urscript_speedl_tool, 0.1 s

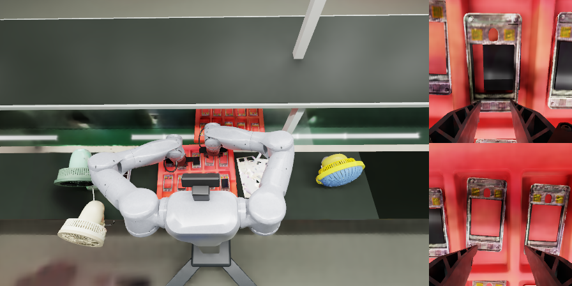R -23 1205 548, 1 100 1, 100 -1 3, 45. L -197 1245 506, 0 100 1, 100 0 5, 29. Camera 1275, -1 88 47, 100 1 0

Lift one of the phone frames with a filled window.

speedl(in_tool([0.000, 0.000, 0.000, 0.00, 0.00, 0.00]), a=5) # right
rq_move(117) # right
speedl(in_tool([-0.004, 0.011, -0.002, 0.00, 0.00, 0.00]), a=5) # left
rq_move(169) # left
